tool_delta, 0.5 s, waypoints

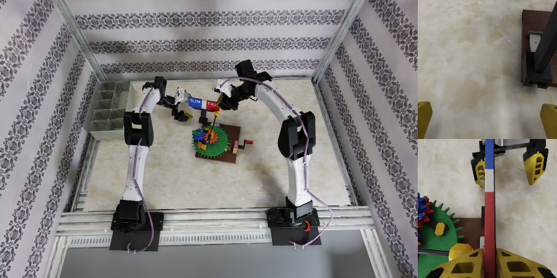R 37 782 625, -69 71 13, 18 0 98, 8. L -95 907 695, 89 46 -1, -2 1 -100, 89. Camera 957, -1 87 50, 100 1 0

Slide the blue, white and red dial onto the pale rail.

R494491502499492500492 L493507524501496498501
